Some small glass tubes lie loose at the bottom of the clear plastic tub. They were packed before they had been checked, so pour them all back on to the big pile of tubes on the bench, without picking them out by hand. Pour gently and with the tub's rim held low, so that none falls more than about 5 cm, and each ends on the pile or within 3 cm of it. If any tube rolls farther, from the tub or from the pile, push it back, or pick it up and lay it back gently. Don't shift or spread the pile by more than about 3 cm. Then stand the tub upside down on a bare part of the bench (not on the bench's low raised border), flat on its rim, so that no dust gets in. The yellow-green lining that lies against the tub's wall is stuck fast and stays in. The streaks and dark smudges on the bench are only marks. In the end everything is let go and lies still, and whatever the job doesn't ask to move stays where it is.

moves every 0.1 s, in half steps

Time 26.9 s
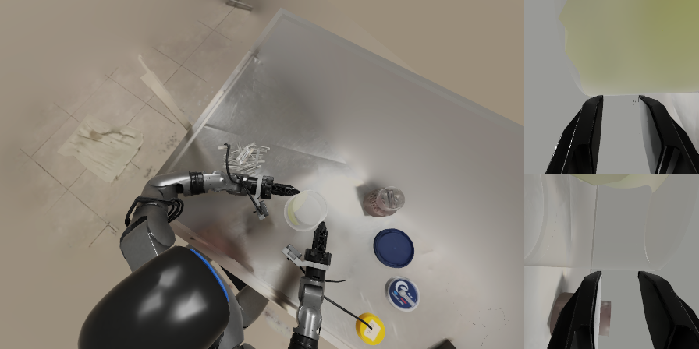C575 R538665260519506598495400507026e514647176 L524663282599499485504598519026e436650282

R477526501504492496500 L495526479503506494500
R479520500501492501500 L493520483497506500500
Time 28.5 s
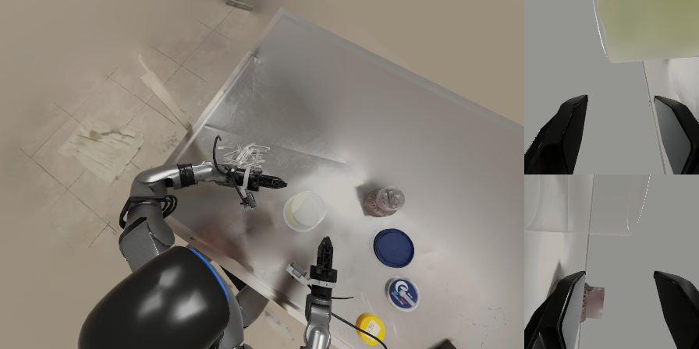C575 R540662250515505599493400506049e515641169 L515660287598497482506598519049e430645284

R499504499 L497502500
hold
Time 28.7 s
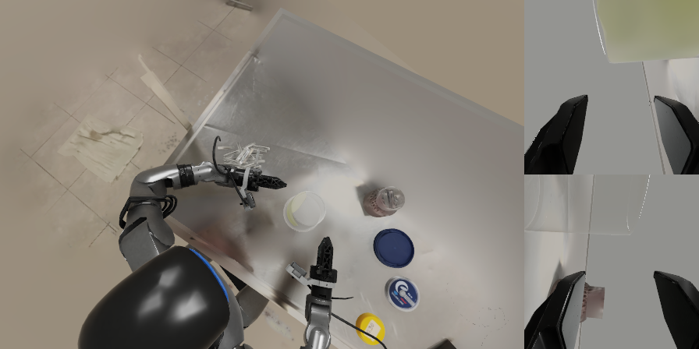C575 R540662250515505599493400506049e515641169 L515660287598497482506598518049e430645284

hold
hold
hold
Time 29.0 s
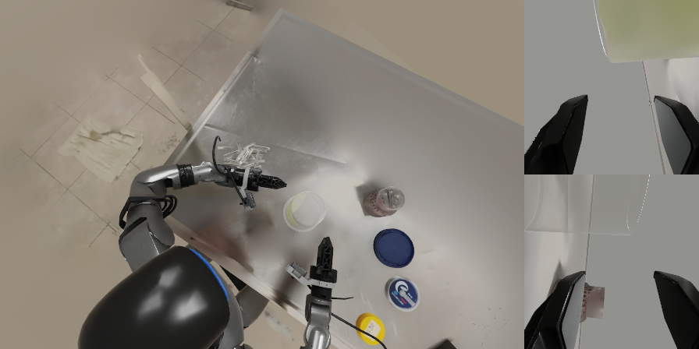C575 R540662250515505599493400506049e515641169 L515660287598497483506598518049e430645284

L497504506499496513469
L495508509498492523469
